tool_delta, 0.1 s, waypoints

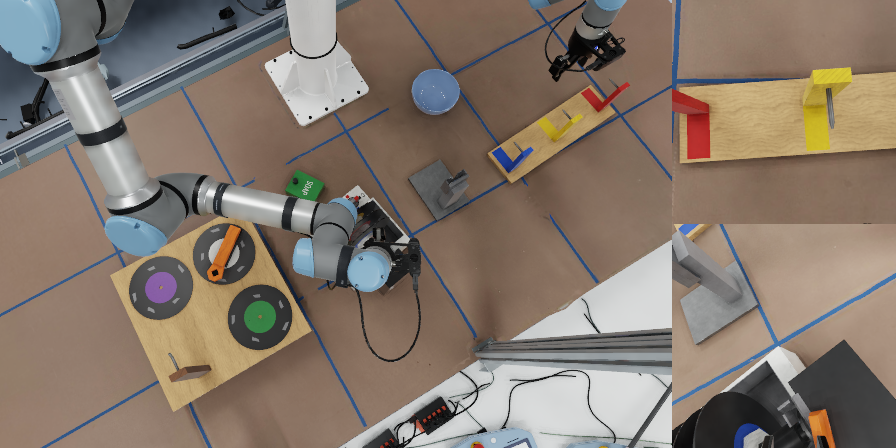R 117 1233 250, 18 94 28, 5 27 -96, 33. L 665 1255 785, 10 99 -8, -87 5 -50, 87. Camera 1445, 0 97 26, 100 0 0

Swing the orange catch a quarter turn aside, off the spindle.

R500500500501500502506 L500496500500500500500
